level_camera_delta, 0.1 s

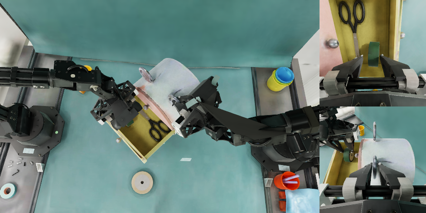R 53 600 249, -59 54 60, 71 0 70, 9. L -124 699 256, 20 98 -7, -74 10 -66, 40. Camera 873, 0 93 37, 100 0 0

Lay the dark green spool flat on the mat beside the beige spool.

R502506501499501497491 L496515499500500501501
